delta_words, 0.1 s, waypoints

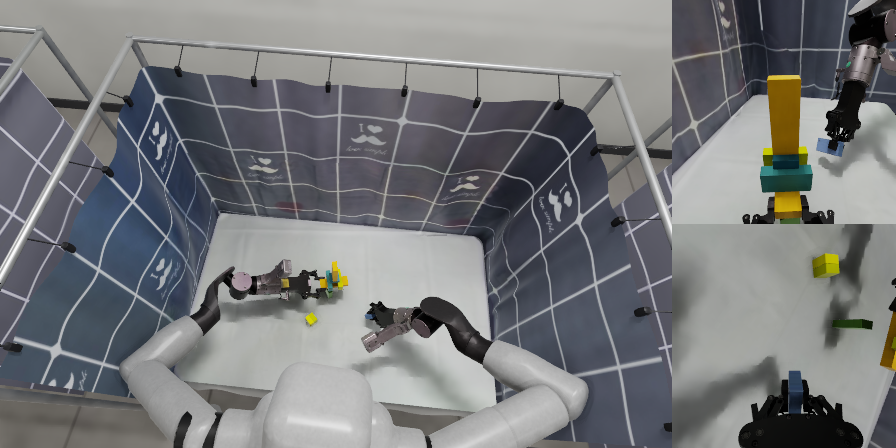R 136 1203 312, -51 82 26, -44 -51 74, 14. L -30 1163 402, 93 34 14, 15 0 -99, 30. Camera 1272, 1 88 47, 100 -2 0

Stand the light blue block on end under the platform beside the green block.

R left 14 down 2 away 8 tipnear 2 cw 13 tipleft 13 close 14 L right 1 tipaway 0 close 30
